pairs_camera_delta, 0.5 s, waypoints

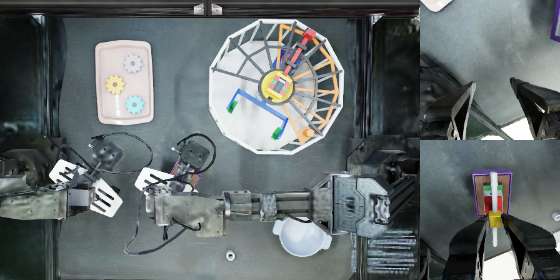R -76 112 742, 0 -1 100, 87 49 0, 16. L -255 100 756, -2 -4 100, 83 56 3, 49. Camera 897, 1 3 -100

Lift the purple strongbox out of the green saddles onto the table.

R: position x=-5 y=+5 z=+23 rotation rx=+0.0 ry=-0.5 rz=+4.3 grip=-16 | L: position x=-1 y=+0 z=+0 rotation rx=+0.0 ry=+0.1 rz=-0.1 grip=-1
